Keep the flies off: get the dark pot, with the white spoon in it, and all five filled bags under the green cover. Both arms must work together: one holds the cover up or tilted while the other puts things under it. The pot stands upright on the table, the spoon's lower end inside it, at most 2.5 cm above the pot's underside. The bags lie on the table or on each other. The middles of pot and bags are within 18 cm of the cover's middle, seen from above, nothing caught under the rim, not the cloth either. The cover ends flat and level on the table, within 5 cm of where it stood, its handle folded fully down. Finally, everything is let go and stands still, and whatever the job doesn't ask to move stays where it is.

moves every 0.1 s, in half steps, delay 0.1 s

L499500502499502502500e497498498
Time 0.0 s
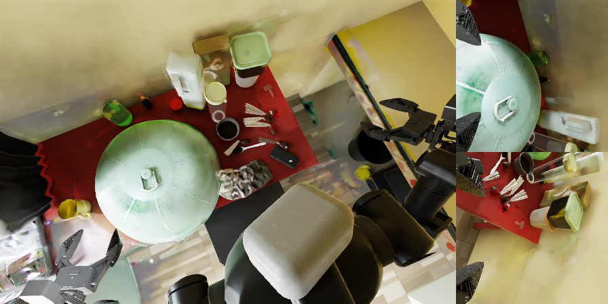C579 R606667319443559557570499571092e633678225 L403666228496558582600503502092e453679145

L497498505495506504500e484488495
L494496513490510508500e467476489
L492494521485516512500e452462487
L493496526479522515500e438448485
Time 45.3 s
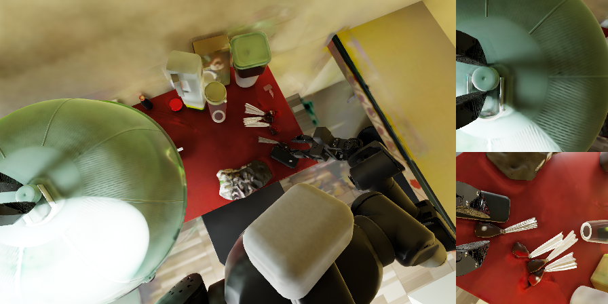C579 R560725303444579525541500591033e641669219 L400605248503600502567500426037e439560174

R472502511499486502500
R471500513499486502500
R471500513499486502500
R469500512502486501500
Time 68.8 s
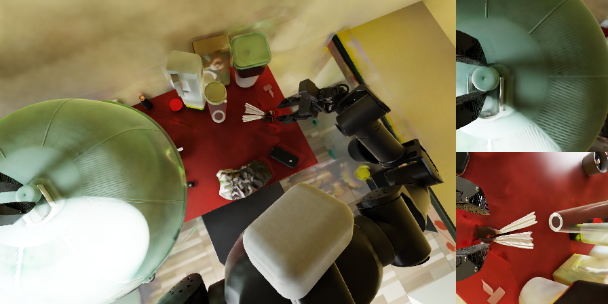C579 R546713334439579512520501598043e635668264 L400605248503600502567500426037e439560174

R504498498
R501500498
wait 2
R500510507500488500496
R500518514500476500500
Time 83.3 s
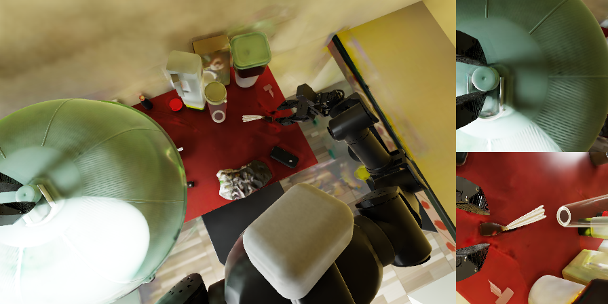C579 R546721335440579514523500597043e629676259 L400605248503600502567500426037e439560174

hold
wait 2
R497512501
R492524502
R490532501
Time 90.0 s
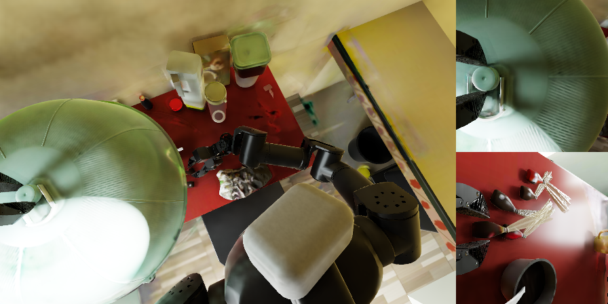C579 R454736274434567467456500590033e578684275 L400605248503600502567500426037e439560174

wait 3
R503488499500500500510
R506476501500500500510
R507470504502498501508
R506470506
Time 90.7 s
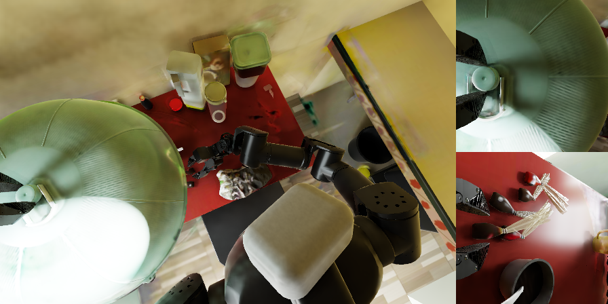C579 R455733274434567467455500589042e579683275 L400605248503600502567500426037e439560174

R507470504
R509468505e510486522
R509468505e510484522
R507474507
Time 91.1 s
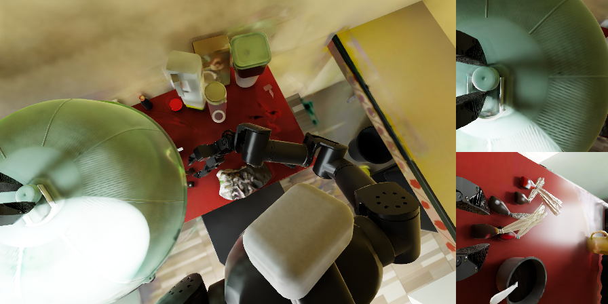C579 R456727274434567467455500589043e580682278 L400605248503600502567500426037e439560174

R502486501
R501496503
hold
hold
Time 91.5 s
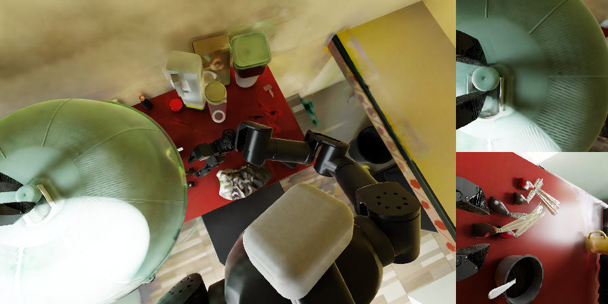C579 R456725275434567467455499589043e582681279 L400605248503600502567500426037e439560174

R513498510498504499500e509502496
R543492534495514497500e537508490
R586484563493524496500e573512481
R628478586494532494500e602512472
R662474595496538491500e622504463
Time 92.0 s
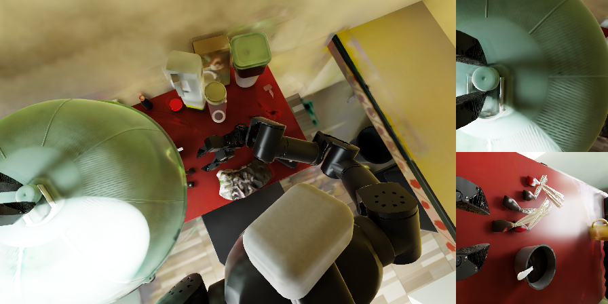C579 R469723283432568473466503594043e591682277 L400605248503600502567500426037e439560174

R682470589501540487500e627492458
R685466574507536485500e622480458
R666464551509528485500e608472463
R631468532509520485500e582472471
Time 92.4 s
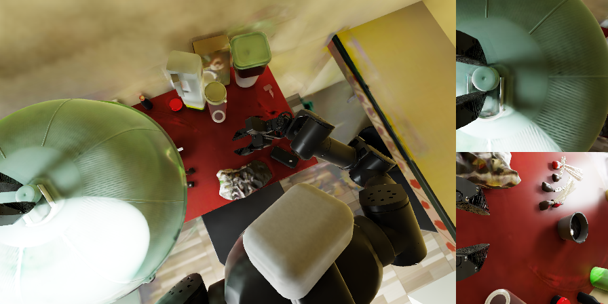C579 R504717300435575491491504600043e614680270 L400605248503600502567500426037e439560174

R579478516508510491500e549480481
R532490506e522492490
R508500498
hold
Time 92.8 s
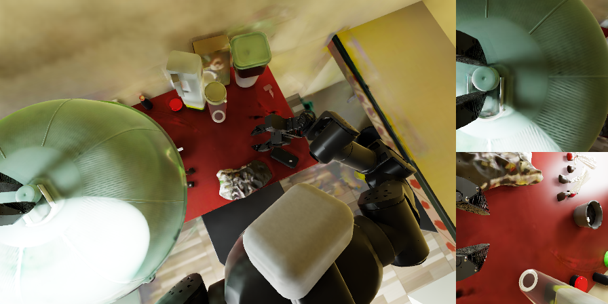C579 R518714303439579499498500600043e623677267 L400605248503600502567500426037e438560174

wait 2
L499520509498504499490e492504505
L498572529496510500490e474516515
L503640552492520502490e453532527
L520692562490528501490e436546536
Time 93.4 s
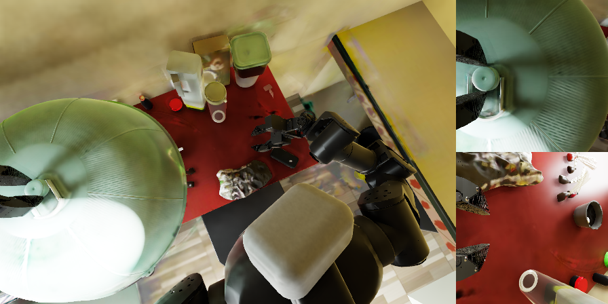C579 R519714303439579499498500600043e623677266 L399614252501600501563500423037e435562176

L546716559492534497490e430558537
L567712548499536494490e432566533
L582688532501534494490e442566525
L578644518504526493490e456556518
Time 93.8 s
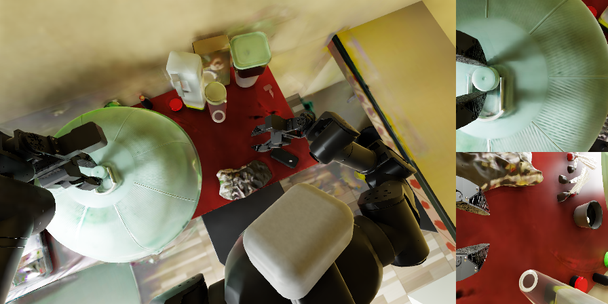C579 R519714303439579499498500600043e623677266 L407655264500600499545499411037e423572182

L559586508503518495490e473536509
L525532501501508498490e488516504
L508506503
hold
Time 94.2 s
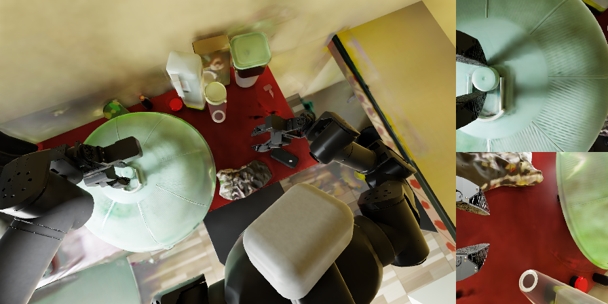C579 R519714303439579499498500600043e623677266 L416670266503600501536500407037e418579184

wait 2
L502512501
L502524501
L501530498
L501532498
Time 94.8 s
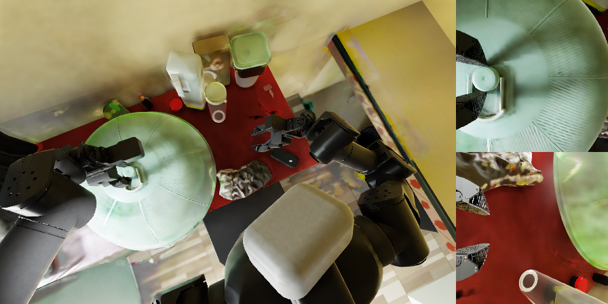C579 R519714303439579499498500600043e623677266 L416673266503600501535500406037e417580185

L501532498
L500530496
L500530496
L500532496
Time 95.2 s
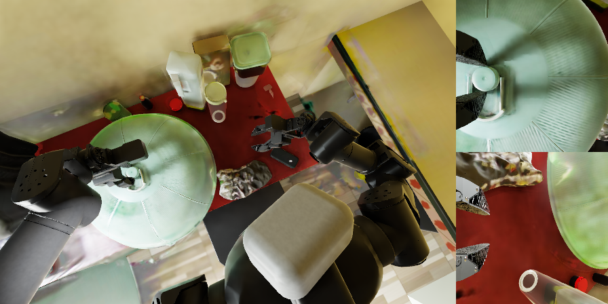C579 R519714303439579499498500600043e623677266 L416678266503600502535501406037e416582186

L502534497
L502534497
L502532497499500497490
L501528498
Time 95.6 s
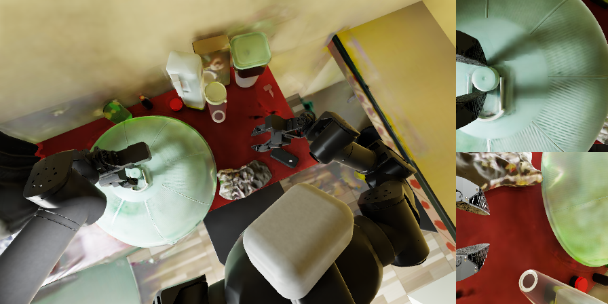C579 R519714303439579499498500600043e623677266 L417684266503600501535500406037e415584188

L499530497
L497530498
L499532497
L498532499
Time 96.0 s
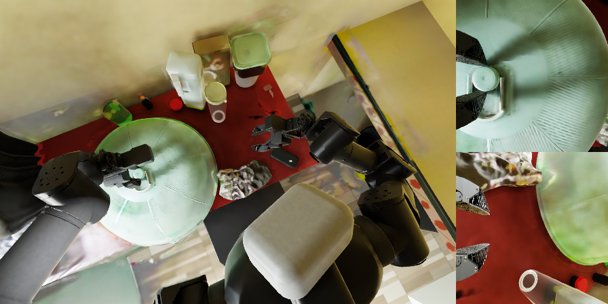C579 R519714303439579499498500600043e623677266 L417690266504600501535500406037e414586190

L498530499
L499526502
L500518500
L500510500
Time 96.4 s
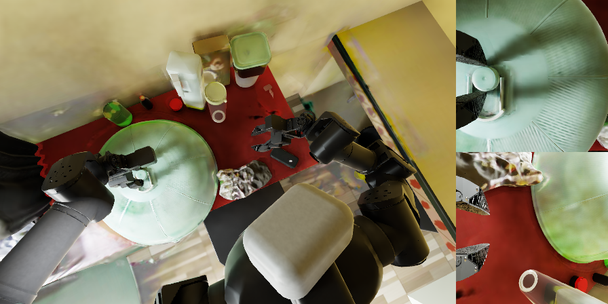C579 R519714303439579499498500600043e623677266 L417696266504600501535500406037e413588192

L499508502
L499508502
L497506501500500500520
L498504499500500500520
